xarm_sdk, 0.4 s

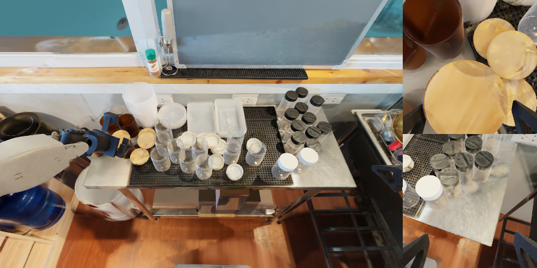R 406 -458 219, 69 24 -69, 33 -94 0, 89. L 545 370 92, 52 -19 -83, -34 -94 0, 87. Base. Head 0 55. Camera 158 60 721, 57 1 -82, 1 -100 0
right.set_servo_cartesian([405.7, -458.4, 218.6, 180.0, -46.8, 19.1])
right.set_gripper_position(841)
left.set_servo_cartesian([544.7, 370.0, 92.5, -179.8, -33.5, -19.9])
left.set_gripper_position(824)
base.move(0.0, 0.0, 0.0)
head.move(0.0, 55.4)

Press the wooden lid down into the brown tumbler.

left.set_servo_cartesian([559.0, 367.9, 103.2, -179.7, -40.2, -20.0])
left.set_gripper_position(827)
base.move(-0.2, 0.1, 0.0)
